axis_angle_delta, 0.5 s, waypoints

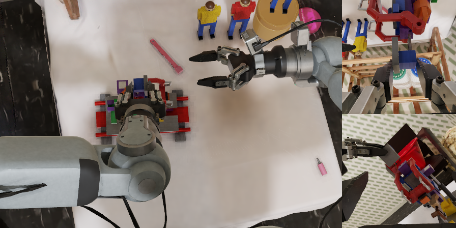R 447 -103 264, 13 99 5, 74 -6 -67, 100. L 432 10 308, 68 -14 -72, 18 98 -2, 28. Camera 107 33 1359, 23 -6 -97, -25 -97 0

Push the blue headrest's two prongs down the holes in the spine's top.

right position: 0.1 0.0 0.1; rotation: -0.60 -0.40 -0.69 0.1; gripper: 10.0
left position: 0.2 0.5 -0.4; rotation: 0.55 -0.76 -0.33 1.5; gripper: 0.0
